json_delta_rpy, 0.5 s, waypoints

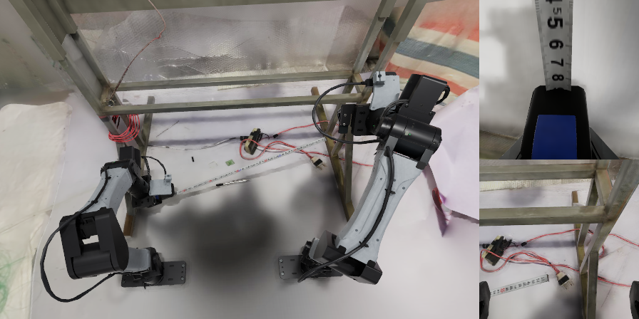R 285 -341 429, 80 -1 -60, -1 -100 0, 98. L 237 277 74, 8 -3 -100, -98 -18 -8, 33. Camera -138 -32 927, 52 -1 -85, -4 -100 -2

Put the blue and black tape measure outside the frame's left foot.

{"right": {"position": {"x": -0.1, "y": 2.7, "z": 10.6}, "rotation": {"roll": -0.4, "pitch": -1.5, "yaw": 0.7}}, "left": {"position": {"x": -14.7, "y": 5.9, "z": 32.6}, "rotation": {"roll": -23.9, "pitch": -8.4, "yaw": 11.9}, "grip": 0.00}}
